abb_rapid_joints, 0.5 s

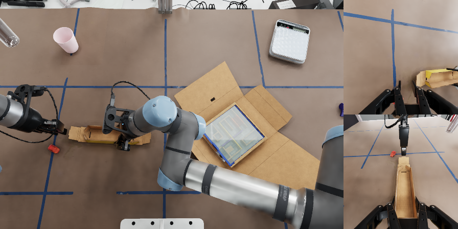R joints 22 -34 56 -35 110 -2, 396 163 19, 2 54 -84, 100 -5 -1, 56. L joints -41 -96 -93 -137 -125 -65, 407 367 34, -1 -30 -95, -5 -95 30, 35. Camera 189 -20 792, 35 -1 -94, -1 -100 1
T_ROB_R: MoveAbsJ [22.3,-34.3,55.9,-35.1,109.8,-1.9], vmax, fine, tool0;
T_ROB_R: g_MoveTo 56.0;
T_ROB_L: MoveAbsJ [-40.9,-96.3,-93.1,-136.7,-125.3,-65.3], vmax, fine, tool0;
T_ROB_L: g_MoveTo 34.7;

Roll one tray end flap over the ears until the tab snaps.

T_ROB_R: g_MoveTo 55.6;
T_ROB_L: MoveAbsJ [-41.2,-99.3,-81.0,-163.2,-130.6,-75.6], vmax, fine, tool0;
T_ROB_L: g_MoveTo 34.4;
